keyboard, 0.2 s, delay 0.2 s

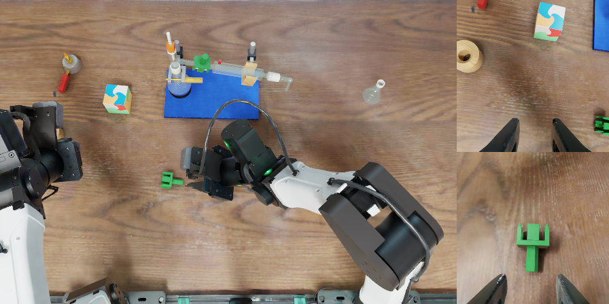R -71 848 234, -80 60 6, 7 -1 100, 35. L -286 714 250, 4 81 58, 99 -10 7, 24. Camera 906, 1 95 32, 100 -1 0

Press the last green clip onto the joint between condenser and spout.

R> a1 f2 x1 L> a5 r3 w1 i1 e1 j1
